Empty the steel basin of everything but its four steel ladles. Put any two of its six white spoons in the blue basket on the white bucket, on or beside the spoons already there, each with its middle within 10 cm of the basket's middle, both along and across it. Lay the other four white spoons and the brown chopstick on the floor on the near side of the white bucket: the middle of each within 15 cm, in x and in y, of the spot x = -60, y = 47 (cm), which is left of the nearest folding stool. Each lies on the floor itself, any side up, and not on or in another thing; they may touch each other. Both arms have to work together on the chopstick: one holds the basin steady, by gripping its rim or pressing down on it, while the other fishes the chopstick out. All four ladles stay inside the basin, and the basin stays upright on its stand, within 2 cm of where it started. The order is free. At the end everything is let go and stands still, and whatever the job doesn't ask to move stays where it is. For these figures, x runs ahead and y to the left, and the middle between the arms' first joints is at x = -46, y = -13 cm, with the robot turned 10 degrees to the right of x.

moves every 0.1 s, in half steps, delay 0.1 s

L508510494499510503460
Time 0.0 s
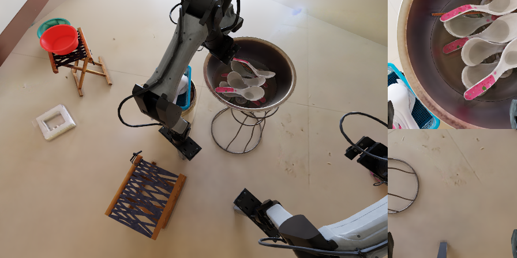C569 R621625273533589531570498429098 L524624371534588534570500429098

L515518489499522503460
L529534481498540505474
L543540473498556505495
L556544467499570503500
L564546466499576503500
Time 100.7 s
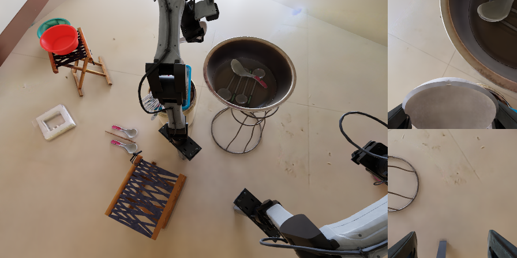C569 R621626273532590530571498430059 L499626398541585534530523407068

L350566515489454500490
L349564513492454501490
L350560500494454501490
L350558491496454500490
L351560477496454500490
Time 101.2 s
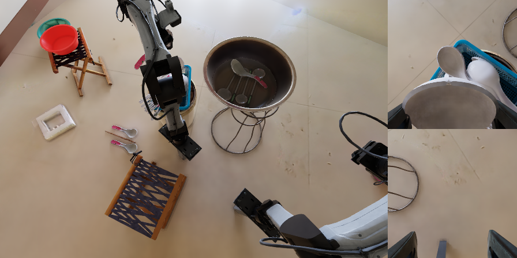C569 R621626273532590530571498430059 L470637399528587541558518421068

L351560468496454500490
L355558456496454500490
L359558445495454498490
L364562432493454499490
L369566424492454497490
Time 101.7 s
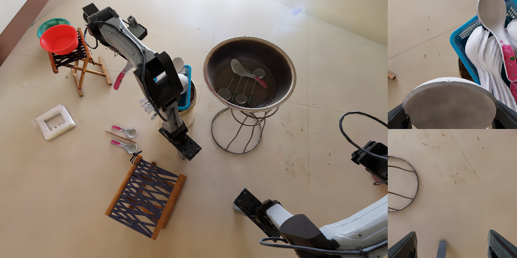C569 R621626273532590530571498430059 L435647388511587548584518449068

L373574418491454495490
L373582413491452493490
L375598417492452491490
L378610420491452489490
L379618426492450491490
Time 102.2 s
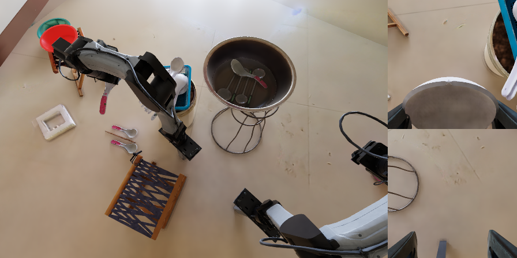C569 R621626273532590530571498430059 L410659370496588548597516480068

L378620429492448491490
L379624430492446491490
L377628431493444490490
L379632432493444490490
L379634432494442492490
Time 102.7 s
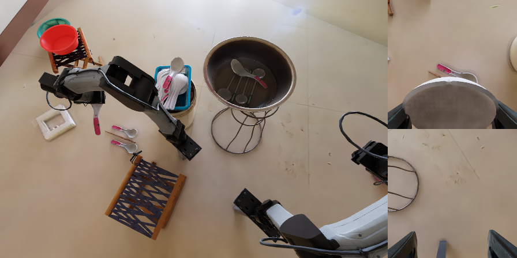C569 R621626273532590530571498430059 L386679356484589543599511513068

L377630431494442492490
L369622433494442496490
L369620433495440498490
L376626434494438496490
L390640436495436493490
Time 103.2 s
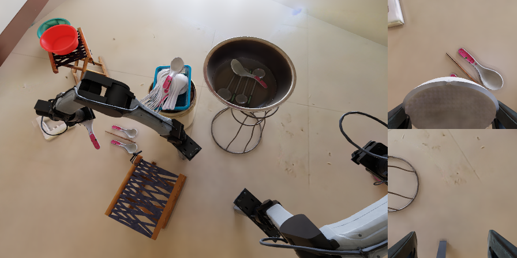C569 R621626273532590530571498430059 L363701344474590535589508545068

L397650438494434492490
L417666444496434491490
L430674449496432491490
L459686461496432491490
L479692472496434491490
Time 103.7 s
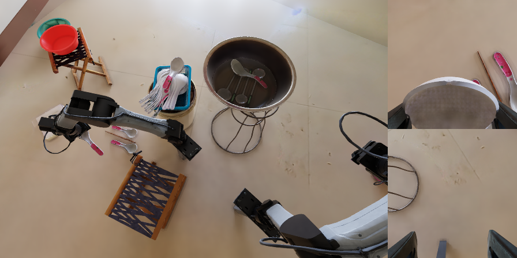C569 R621626273532590530571498430059 L346730336467591524567505574068

L493692479497440493490
L497690484496446495490
L499668492497458497490
L500646496496468500490
L503614497496478500490
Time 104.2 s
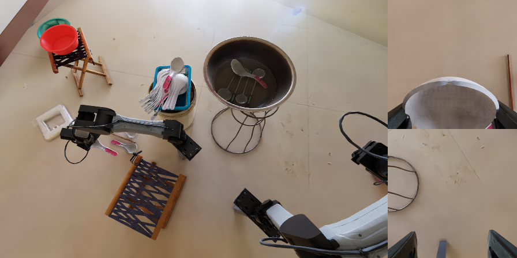C569 R621626273532590530571498430059 L345762333465593514544503590068

L505592496496484500490
L511574495495490498490
L515566496494492496490
L523560497493494494490
L526558495493494494490
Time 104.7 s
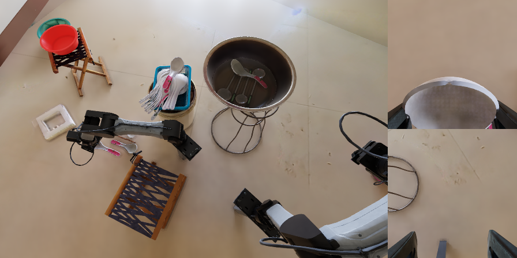C569 R621626273532590530571498430059 L342770333462591513539503592068

L531554495492494492490
L529550496492496492490
L527546497492496492490
L529544496492496492490
L532546497492496492490
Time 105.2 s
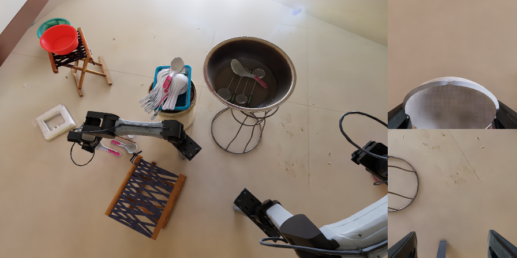C569 R621626273532590530571498430059 L342771333461591513539504592068

L533546497494496492490
L532542497494496492490
L521528498495498493490
L507510497
L498498496
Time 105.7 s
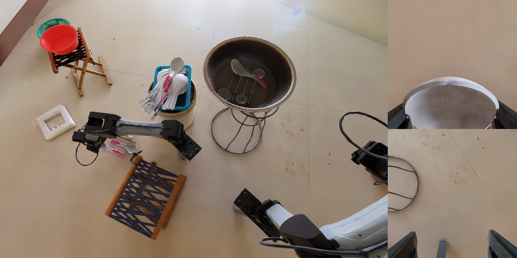C569 R621626273532590530571498430059 L347778333465593510538505592068

L495492498
L496494500
L496494500
L497494499
hold
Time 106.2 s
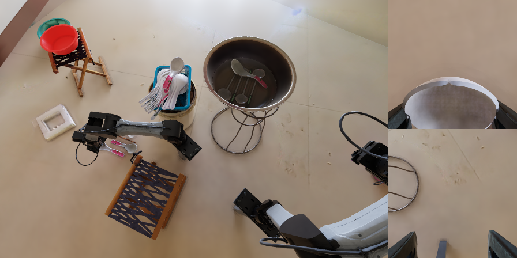C569 R621626273532590530571498430059 L346777333464593509538505592068

hold
hold
L499498498502500499517
L499498498500500500517
L499498498500500500514
hold
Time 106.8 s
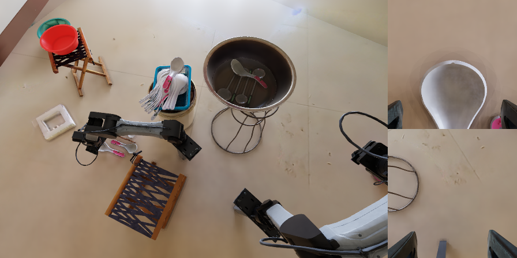C569 R621626273532590530571498430059 L346777333465593509538505592083

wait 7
L494472502
L488448503
L482416503
L467388503
L463358505501510508471
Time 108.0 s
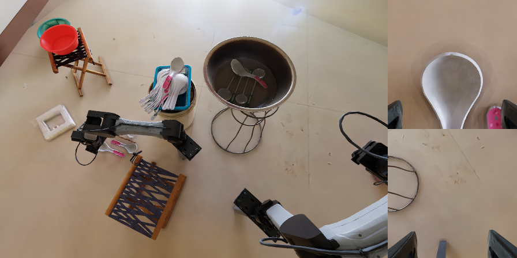C569 R621626273532590530571498430059 L347771333467594509538505592083

L473344503501518506471
L499334507502536504483
L515330509501550502500
L537330515503560501500
L548334521503566501500
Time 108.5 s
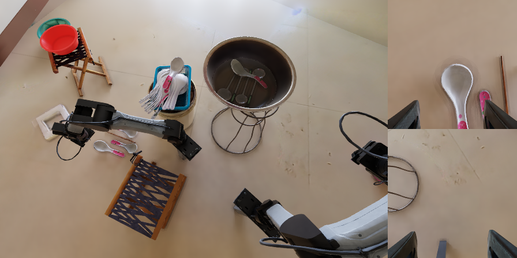C569 R621626273532590530571498430059 L345739334466593515554507584054

L569342533502570499500
L584350544502572499500
L602362554501572497500
L611370561503572497500
L621380574503572497500
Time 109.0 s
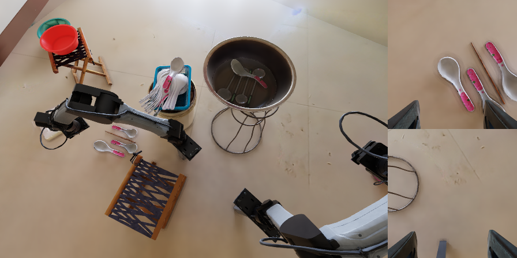C569 R621626273532590530571498430059 L357708338472593526582509557054

L631386581505572496500
L637392580505570496500
L638394578505568496500
L640396577505566496500
L642398576504566494500
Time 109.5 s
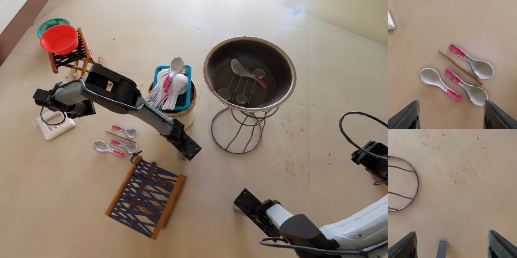C569 R621626273532590530571498430059 L379685352484592535598510519054

L646402576504566494500
L650406575503564492500
L652412576503564492500
L653416578502564490500
L651424583503564492500
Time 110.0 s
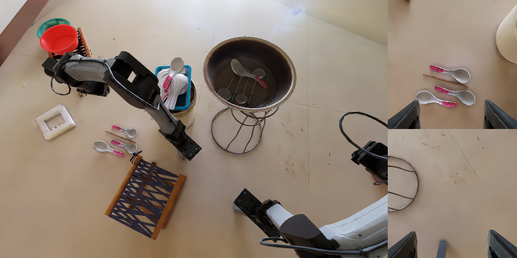C569 R621626273532590530571498430059 L401668366497593538598511482054

L649426588504562494500
L653440591506560493500
L653450591506560493500
L656456583506558493500
L657458576504558494500
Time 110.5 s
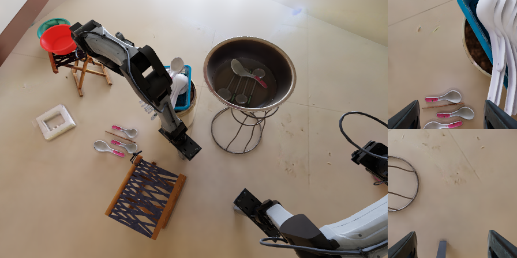C569 R621626273532590530571498430059 L429657385513593535582510444054

L662456563504556494500
L666454552506556493500
L670456536506554493500
L672456524504554494500
L672454509504554494500
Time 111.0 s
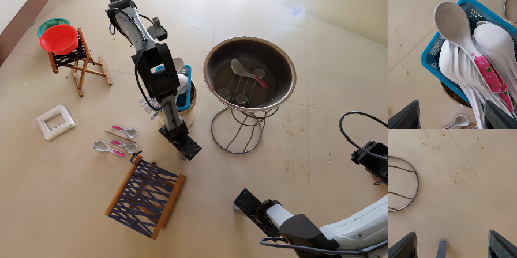C569 R621626273532590530571498430059 L464651399527593527550510414054

L671452498504554494500
L670456481503554492500
L671458472501554493500
L670464466501554493500
L670470464501554493500
